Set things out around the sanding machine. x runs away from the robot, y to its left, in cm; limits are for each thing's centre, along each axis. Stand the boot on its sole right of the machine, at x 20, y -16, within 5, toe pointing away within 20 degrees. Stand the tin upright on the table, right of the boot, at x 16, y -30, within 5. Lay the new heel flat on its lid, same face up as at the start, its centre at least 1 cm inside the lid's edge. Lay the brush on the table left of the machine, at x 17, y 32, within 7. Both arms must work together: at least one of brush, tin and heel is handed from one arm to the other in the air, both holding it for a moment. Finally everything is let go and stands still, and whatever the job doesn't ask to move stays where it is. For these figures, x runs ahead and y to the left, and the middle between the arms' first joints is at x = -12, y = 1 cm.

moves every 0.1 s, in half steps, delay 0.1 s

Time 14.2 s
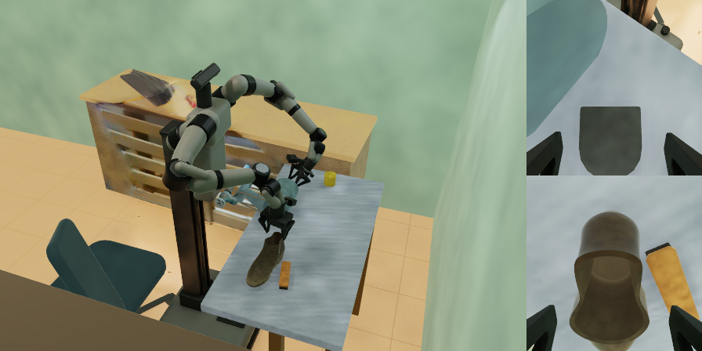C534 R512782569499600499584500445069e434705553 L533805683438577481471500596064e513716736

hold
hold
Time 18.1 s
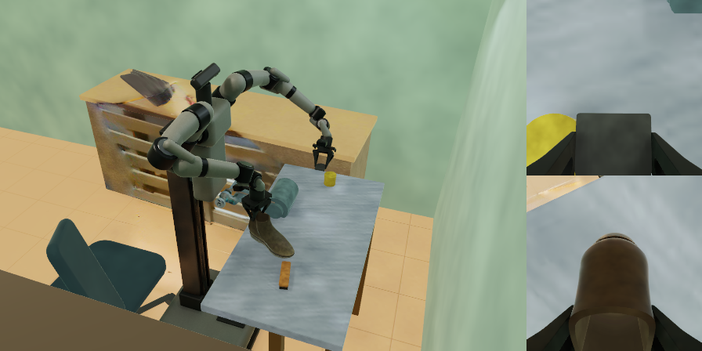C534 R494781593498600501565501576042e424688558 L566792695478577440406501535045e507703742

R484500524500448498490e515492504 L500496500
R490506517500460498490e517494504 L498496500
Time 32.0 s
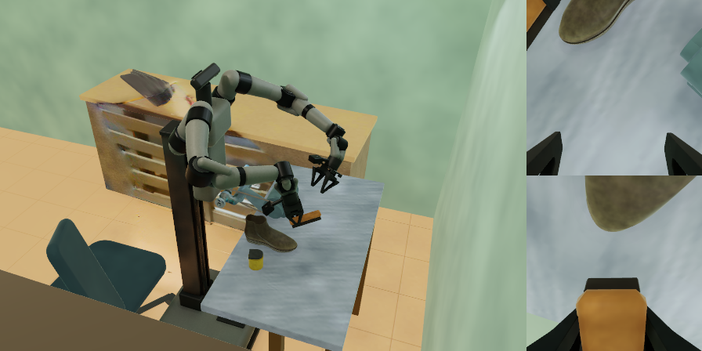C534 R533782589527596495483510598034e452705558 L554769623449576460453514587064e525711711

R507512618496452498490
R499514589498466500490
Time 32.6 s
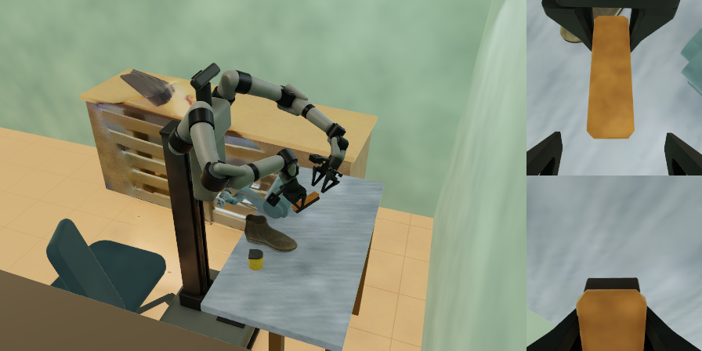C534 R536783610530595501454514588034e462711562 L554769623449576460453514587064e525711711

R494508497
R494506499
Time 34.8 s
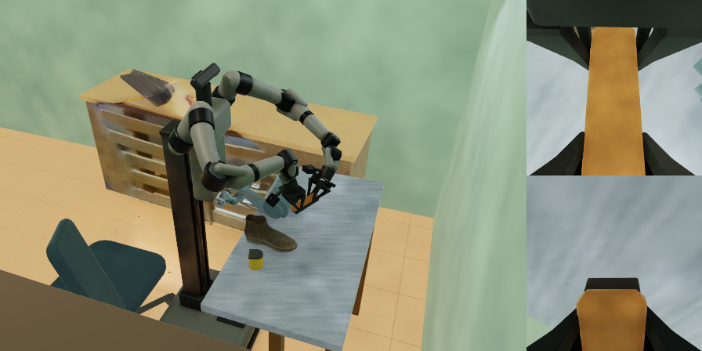C534 R535784610529596500454514588033e463712562 L548778618449576460453514587033e525714709

hold
hold
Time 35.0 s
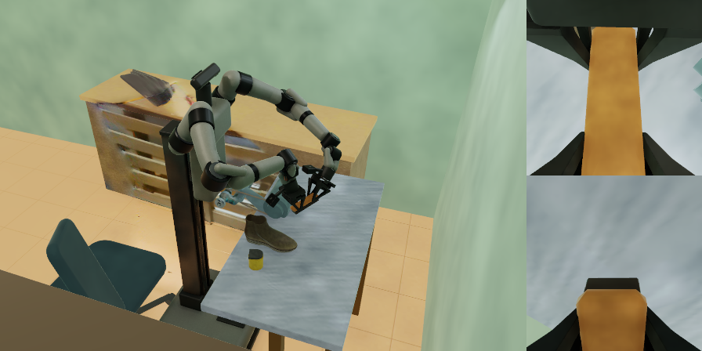C534 R535784610529596500454514588033e463712562 L548778618449576460453514587033e525714709

R502498500502500498533
R500500500500500500533
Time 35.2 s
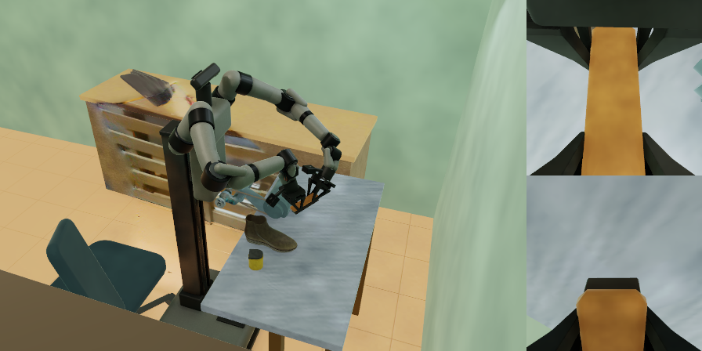C534 R535784610529596500454514588037e463712562 L548778618449576460453514587033e525714709

R500500500500500500525
R502500498500500500506
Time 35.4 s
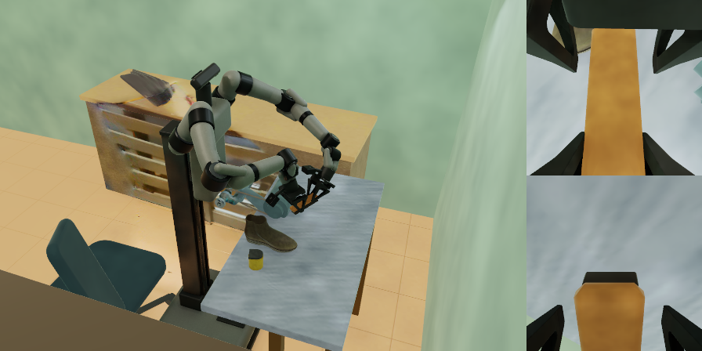C534 R535784611529596501454513588062e463712562 L547779618448576460453514587033e525715709

hold
hold
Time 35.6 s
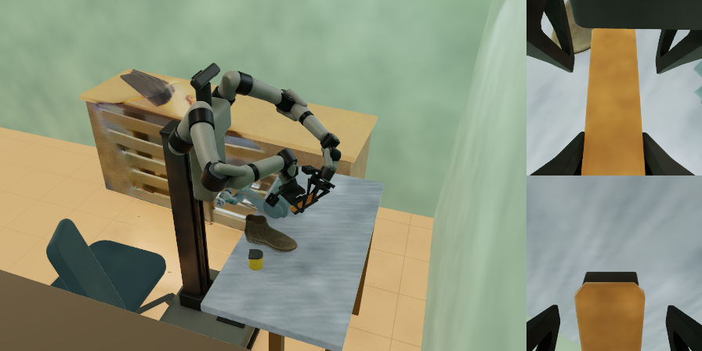C534 R535784610529596501454513588065e463712562 L547779618448576460453514587033e525715709

hold
R487490493
R475480491
R451456473500506502500 L506502515498496502490
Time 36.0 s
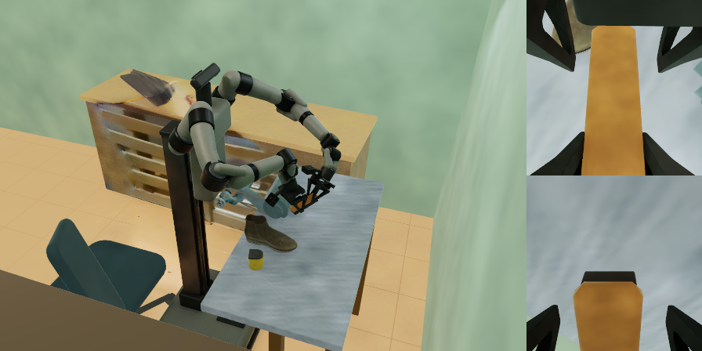C534 R534783611529596501453513587065e462711562 L547779618448576460453514587033e525715709

R435440455500514502500 L511504531498492504490
R433440437501530508500 L524508574497480510490
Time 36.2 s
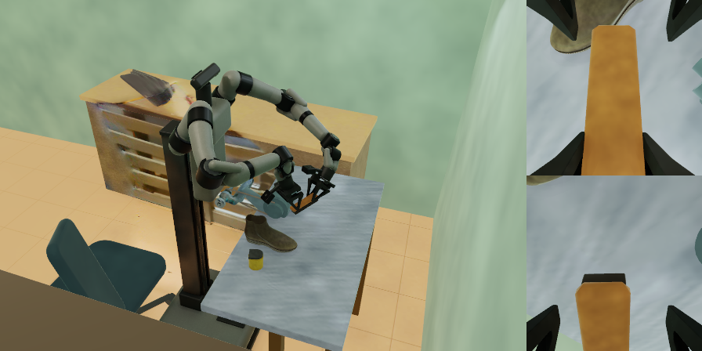C534 R528778609528596502455511588065e457706560 L548779619449576460452513587033e524714711

R438448430504544516500 L531510603496474517490
R446448425502550518500 L540514630496468519490
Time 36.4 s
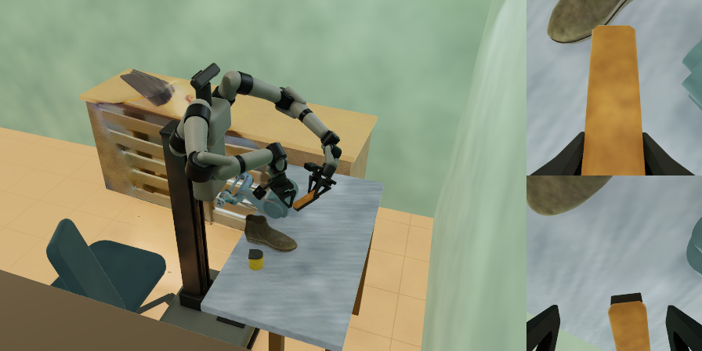C534 R521772604523597501464507593065e450698558 L550779626448573455445512583033e523714716

R448446425502550516500 L541518638496466519490
R448446427504550516500 L545516640494464519490
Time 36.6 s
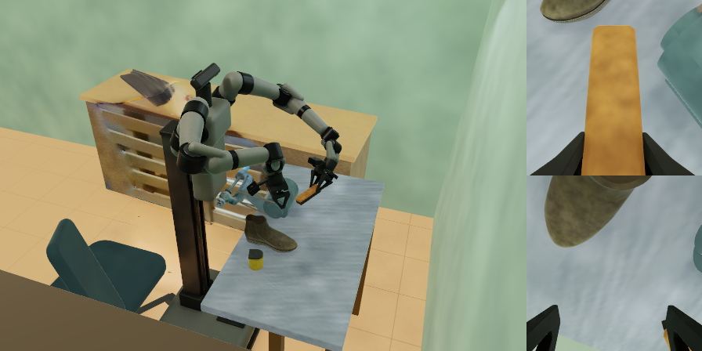C534 R516768598516599500480504598065e444690558 L553781639449568448436509576033e520713723

R446448427504552516500 L545514640494464521490
R450450431502548516500 L530524644496466521490
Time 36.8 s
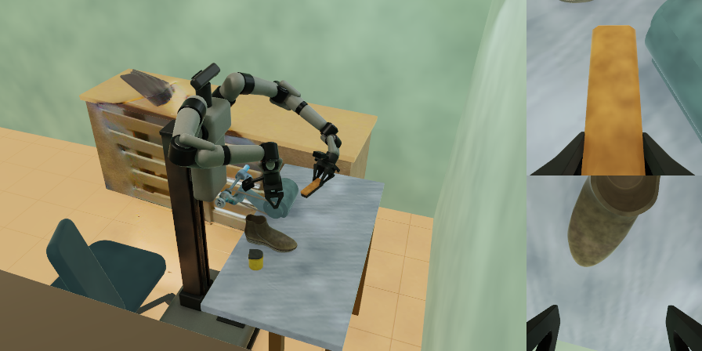C534 R510763592510599500497501600065e438684560 L558782651451563440426507567033e517713730

R453450437501544514500 L515532643496466519490
R465464453501532510500 L489544638499470510490
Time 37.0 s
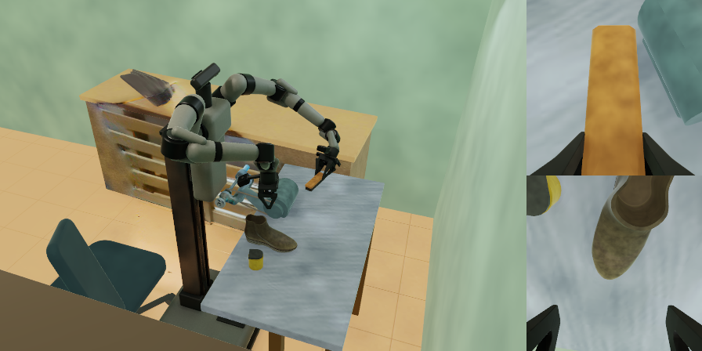C534 R506758586504600500513500599065e432680561 L561784665455559433419503558033e514713735

R474476467501520506500 L472552636500472504490
R484490486500508504500 L457554627500472500490
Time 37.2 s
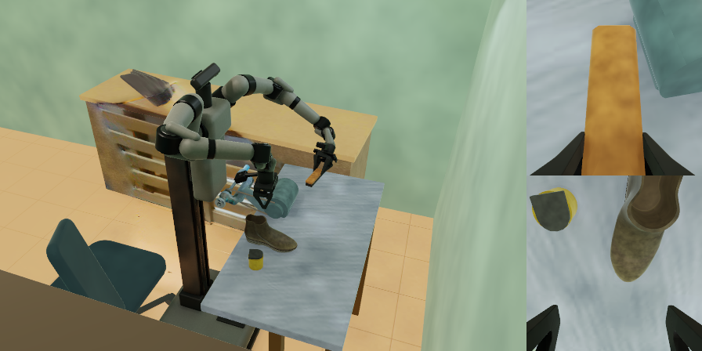C534 R503754582502600500523500597065e429678562 L560788678460558429413501549033e510713740

R489498493 L447560620500474502490
R494502499 L451554604500478502490
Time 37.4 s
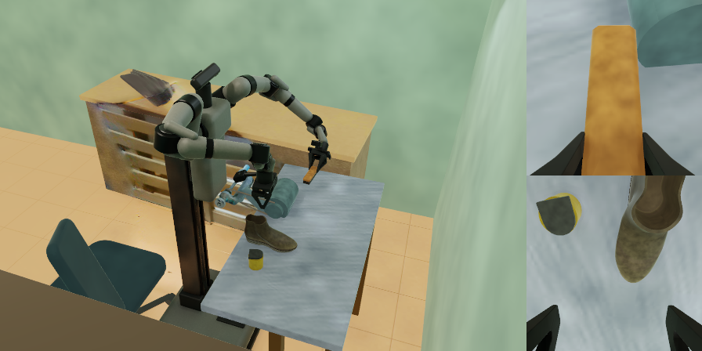C534 R502754580501600500525500597065e428677563 L555794691467558425409501541033e506712745

R494502499 L463546586500480500490
R494500499 L480542554500486498490
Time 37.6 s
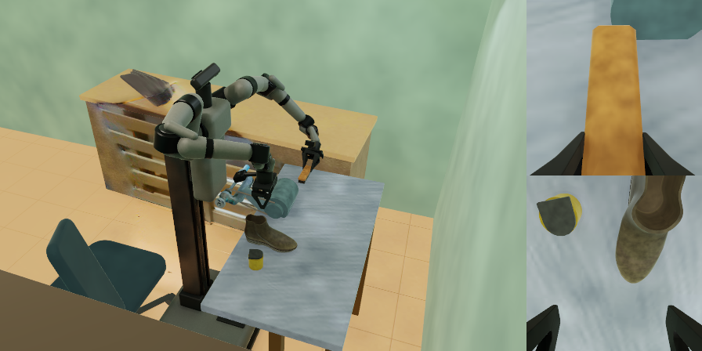C534 R502754580501600500526500597065e428677563 L551799700471557423406500535033e503713747

R494500499 L489542529500494500490
R496500498 L495540507
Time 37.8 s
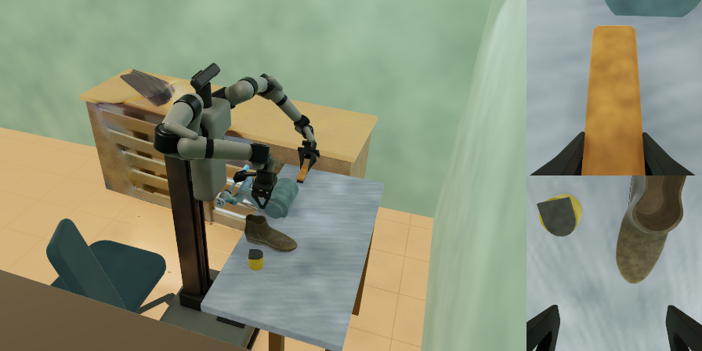C534 R502754580501600500526500597065e428677563 L549803705475558422405500531033e502714748

L499534494
L499520494
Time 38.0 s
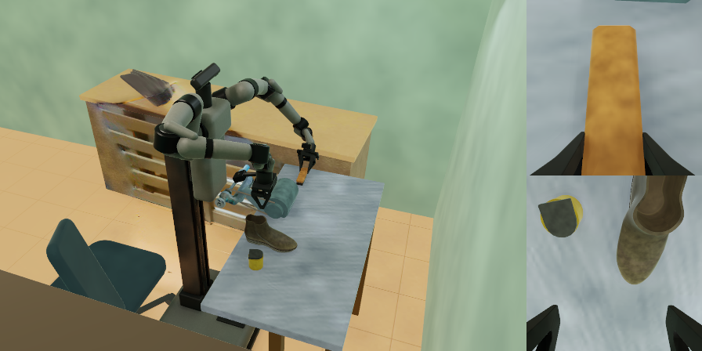C534 R502754580501600500526500597065e428677563 L549807706476558422405500530033e503717747

L498508498
hold
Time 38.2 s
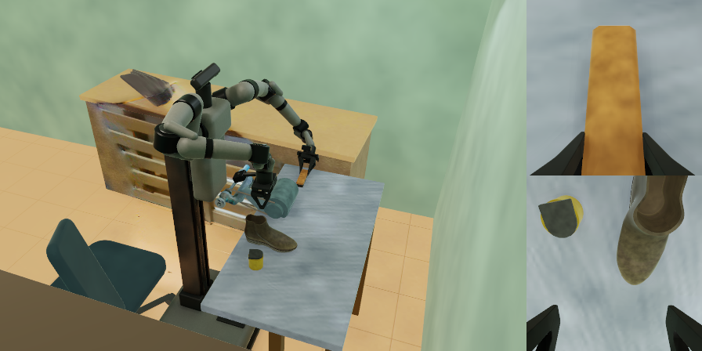C534 R502754580500600500526500597065e428677563 L549808705476557422405500530033e503719747

hold
hold
L498500500500502500532
